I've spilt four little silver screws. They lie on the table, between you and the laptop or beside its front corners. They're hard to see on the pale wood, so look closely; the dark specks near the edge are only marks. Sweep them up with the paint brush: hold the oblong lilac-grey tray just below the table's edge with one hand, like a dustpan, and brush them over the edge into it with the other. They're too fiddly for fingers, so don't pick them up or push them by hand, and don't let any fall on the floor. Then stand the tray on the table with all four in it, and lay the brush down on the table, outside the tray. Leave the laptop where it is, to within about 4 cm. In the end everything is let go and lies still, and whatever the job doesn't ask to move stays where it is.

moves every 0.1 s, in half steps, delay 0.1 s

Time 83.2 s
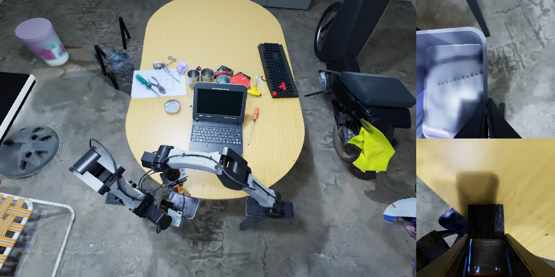C562 R474733316509599487590498544039 L472758289552585505473522406003

R524488436492516499490
R522488439494512501490
R519488449496508503490
R519486457496504503490
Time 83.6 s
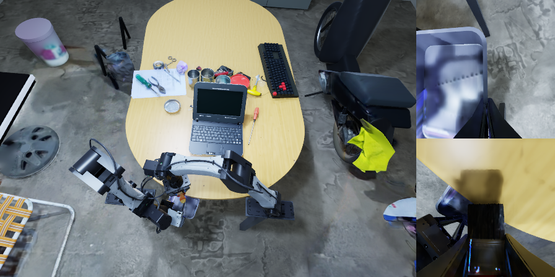C562 R478733307510598483593497538039 L472758289552585505473522406003

R514484468
R509482477
R508468485
R509454489
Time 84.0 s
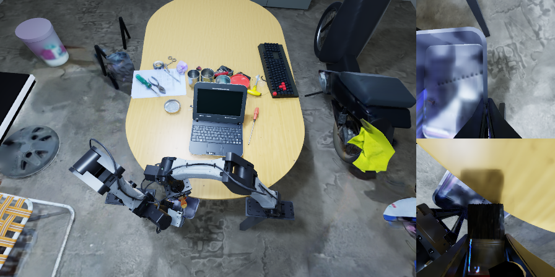C562 R479733303510598481593497536039 L472758289552585505473522406003

R505456505503498506490
R501456520505496507490
R492460549508490511490 L506500497
R491466572510486513490 L510500497
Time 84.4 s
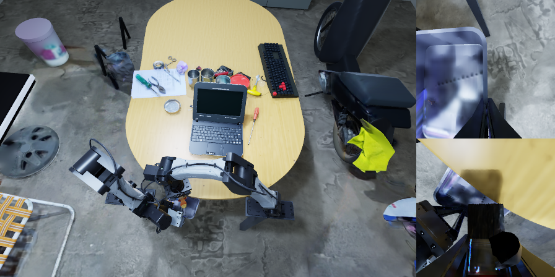C562 R478732304510598481593497537039 L472758289552585505473522406003

R492474594514484512490 L523500493500496500498
R495484600515482508490 L537500489500492500498
R495492598517480506490 L556498484498488500498
R492500594517478504490 L566496481498486498498
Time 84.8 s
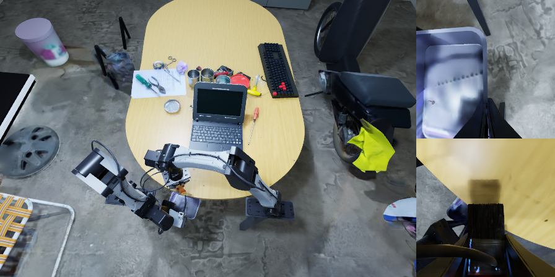C562 R475728317503599486591503540039 L475759289551586506474522406003

R496504593516478502490 L569496485497484496498
R496502595516478502490 L565500487498484498498
R495498596517478504490 L563500492500484500498
R495498596517478504490 L564502494500484500498
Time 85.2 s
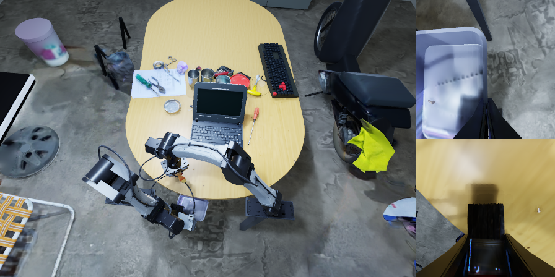C562 R473728331500600492588503547039 L485758285551585508480521404003

R495498596515478504490 L562502494500484502498
R493498596514478502490 L556506499503484504498
R493498596516478502490 L555508501503484504498
R496500591516480502490 L553510503503484504498
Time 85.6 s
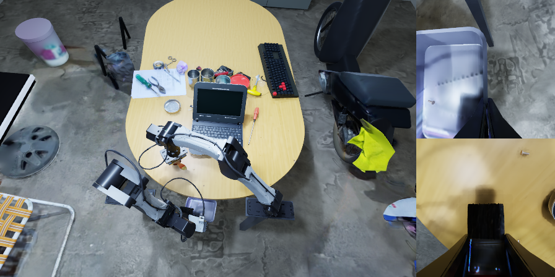C562 R470728345496600498584504554039 L496757283552585511486521403003

R504500562512484498490 L535510507503488506498
R503498556510484499490 L527510508503488506498
R501498552510486499490 L519510508503490506498
R497498555510486501490 L519512508503490506498
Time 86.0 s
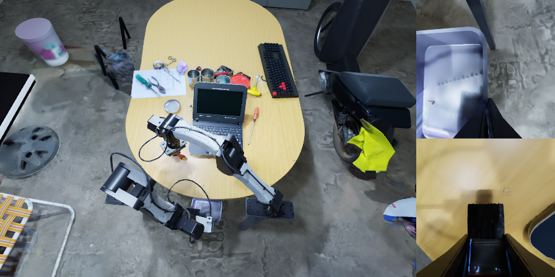C562 R468729356494600503581503559039 L502757282552585513491521403003

R504500546508490499490 L517510508503492504498
R507504539508490499490 L513510508503492504498
R506508531508492497490 L511510507503494504498
R504510528506492499490 L509510507503494504498
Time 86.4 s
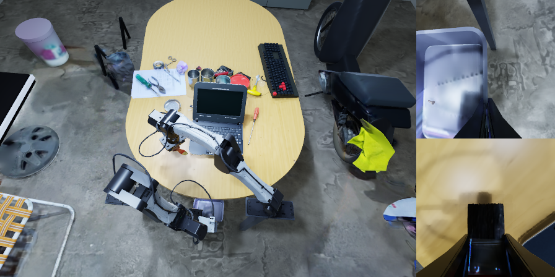C562 R467729362493600505578503562039 L505757282551585514493521402003

R502510528506494499490 L509508507503494504498
R503508526506496499490 L507508507503494504498
R501508522506496501490 L507510507503494504498
R502510518506496501490 L505510507503494504498
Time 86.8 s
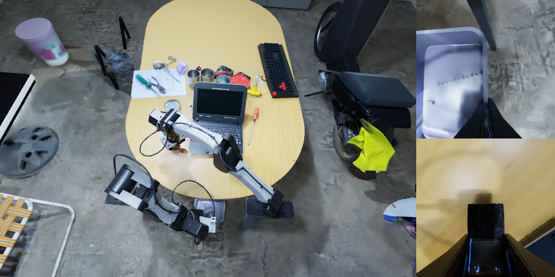C562 R467731364493600506577502564039 L506757282551585514493521402003

R502514514506498499490 L503510508503496504498
R502508514 L503510508
R500496516506498503490 L503508508
R500496514506498501490 L503508508
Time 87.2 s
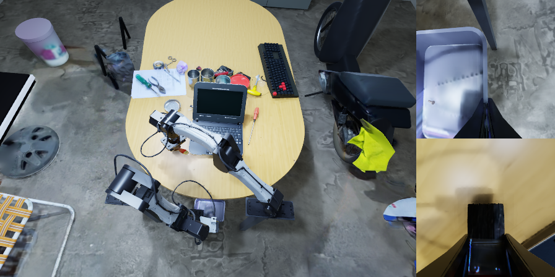C562 R468733364494600505577501564039 L506758282550585515494521402003

R502496514506498501490 L501504504
R502494514
R502494514506498501490
R504494512
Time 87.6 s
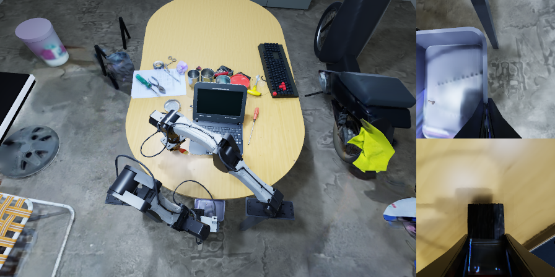C562 R467733364494600506576501565039 L506759283549586516495522403003

R503496508
R503490506
R499484504
R500484502
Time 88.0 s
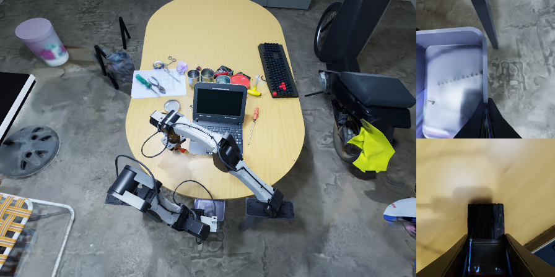C562 R468735365494600507576500565039 L506759283549586516495522403003

R500486500
R498486500
R498486500
R496488501
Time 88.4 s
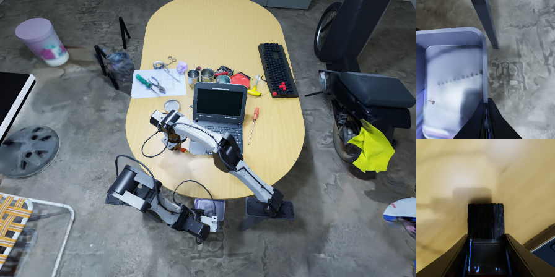C562 R468734365494600507576499565039 L506759283549586516495522403003

R498490500
R498492500
R498494500
hold
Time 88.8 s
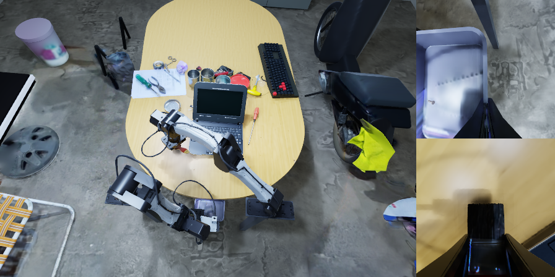C562 R468733365494599508576500565039 L506759283549586516495522403003

hold
hold
hold
hold
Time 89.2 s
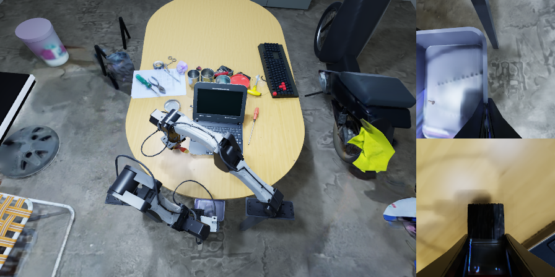C562 R468733366493599508576500565039 L506759283549586516495522403003

hold
R500504498
R500504498
R503508494498500498490
R507510489496500497490
R510512487495500495490
R512514484493500495490
R514514482493500495490
R510510485494500497490
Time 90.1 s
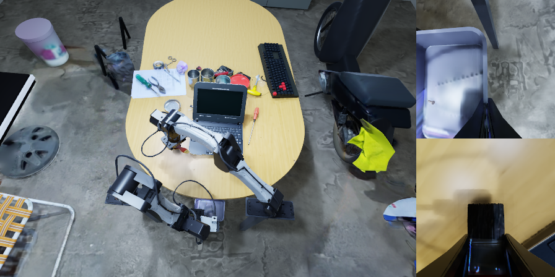C562 R468733365494600508576500565039 L506759283549586516495522403003

R507504489
R503500492
R503500492
R503500492
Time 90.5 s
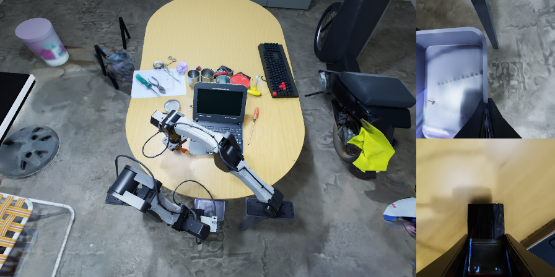C562 R469734365495600507576499565039 L506759283549586516495522403003

R503502492
R501502494
R499502496
hold
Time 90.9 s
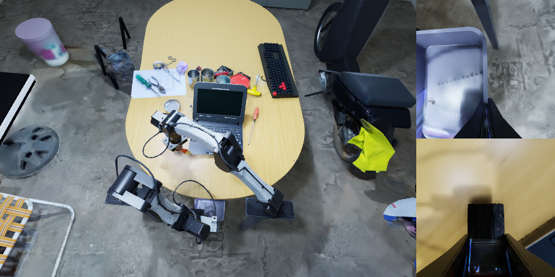C562 R470734364496600506576499565039 L506759283549586516495522403003

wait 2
R500502498500500498490
R502504498497500496490
R505504493
R509504489496500497490
R521508473493502493490
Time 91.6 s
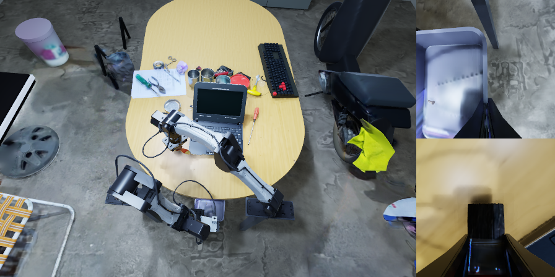C562 R470734364496600505576500565039 L506759283549586516495522403003

R529502462491504491490
R536498453489506489490
R536500453489506489490
R534500449487506490490
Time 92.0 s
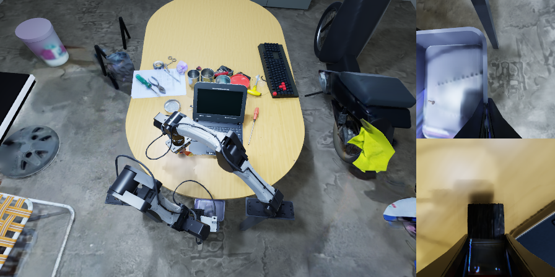C562 R475734359500600501577499563039 L506759283549586516495522403003

R531500445487506490490
R529498444487506490490
R531498441487506490490
R533498441487506490490
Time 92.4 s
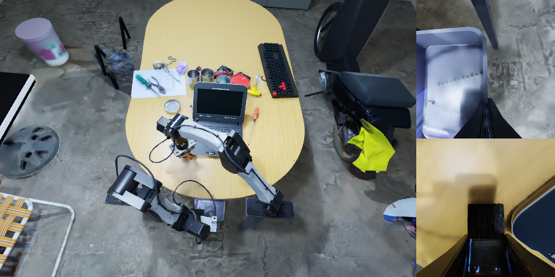C562 R480734353504600495579500561039 L506759283549586516495522403003

R535500441486506488490
R535500443486506488490
R535500443484506488490
R537500441484506488490
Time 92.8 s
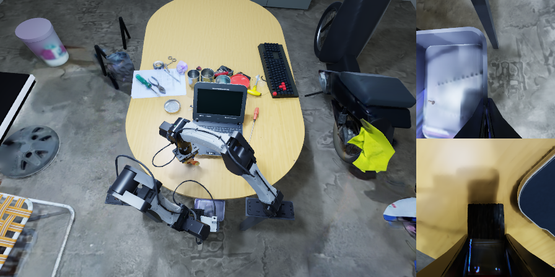C562 R485733345508599489581500558039 L506759283549586516495522403003

R536500439484506488490
R536500437484506486490
R534500437484506486490
R536500439484506486490
